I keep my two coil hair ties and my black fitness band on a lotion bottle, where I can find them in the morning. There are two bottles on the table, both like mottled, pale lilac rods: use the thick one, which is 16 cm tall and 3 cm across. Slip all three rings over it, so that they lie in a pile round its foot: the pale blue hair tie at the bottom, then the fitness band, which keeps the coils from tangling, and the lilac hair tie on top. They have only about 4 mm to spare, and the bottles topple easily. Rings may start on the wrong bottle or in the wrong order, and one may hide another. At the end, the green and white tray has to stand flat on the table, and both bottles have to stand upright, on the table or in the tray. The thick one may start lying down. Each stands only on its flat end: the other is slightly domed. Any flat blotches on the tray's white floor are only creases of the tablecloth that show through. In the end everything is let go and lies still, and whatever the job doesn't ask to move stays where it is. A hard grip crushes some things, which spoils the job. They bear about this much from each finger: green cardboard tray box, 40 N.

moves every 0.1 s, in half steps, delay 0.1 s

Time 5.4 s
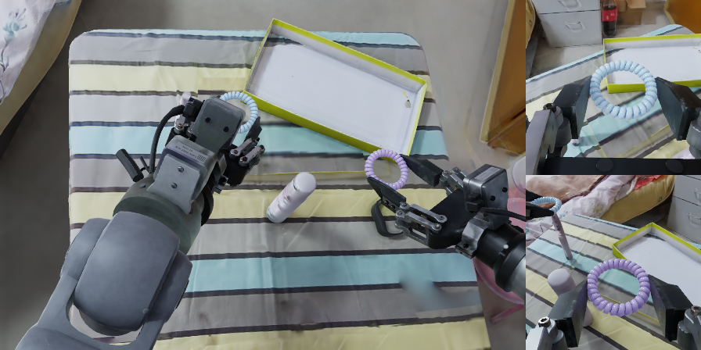C567 R576658317449550570581501558053e672599196 L530660332539550577589500455053e464623191

R613504500500514498490 L565514450500514500490
R615506499499514498490 L565514450500514500490
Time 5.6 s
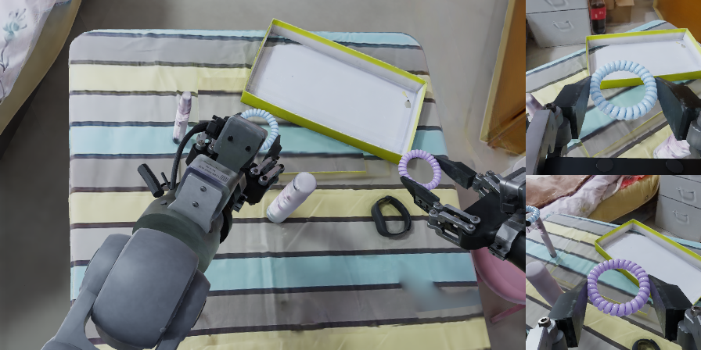C567 R587657318453549573584501554053e675592194 L537661328543549576587500451053e464623190

R615508499499512498490 L559516450498512500490
R611504500501512496490 L553510457500510500490
